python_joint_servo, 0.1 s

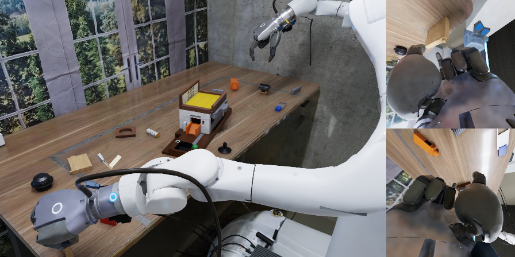R joints -65 -67 20 -95 -14 52 46, 451 -360 199, 0 0 -100, -94 -33 0, 54, tips -76 -128 231, -74 -195 231, -38 -144 129, -10 -143 128, 2 -156 117. L joints 83 34 -30 -99 22 23 -4, 442 652 76, 48 -13 -87, 29 96 1, 32, tips -64 143 223, -64 185 223, -30 148 125, -9 148 127, 6 160 114. Camera -58 863 550, 51 -71 -48, -81 -58 0
right.servo_j([-1.134, -1.164, 0.345, -1.657, -0.253, 0.902, 0.796])
right.gripper.move(0.054)
right.move_thumb(-0.076, -0.128, 0.231)
right.move_index(-0.074, -0.195, 0.231)
right.move_middle(-0.038, -0.144, 0.129)
right.move_ring(-0.010, -0.143, 0.128)
right.move_little(0.002, -0.156, 0.117)
left.servo_j([1.456, 0.593, -0.518, -1.733, 0.387, 0.399, -0.077])
left.gripper.move(0.032)
left.move_thumb(-0.064, 0.143, 0.223)
left.move_index(-0.064, 0.185, 0.223)
left.move_middle(-0.030, 0.148, 0.125)
left.move_ring(-0.009, 0.148, 0.127)
left.move_little(0.006, 0.160, 0.114)

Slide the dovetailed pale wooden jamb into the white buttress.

right.gripper.move(0.056)
right.move_thumb(-0.075, -0.129, 0.231)
right.move_index(-0.074, -0.194, 0.231)
left.servo_j([1.411, 0.595, -0.476, -1.674, 0.396, 0.383, -0.053])
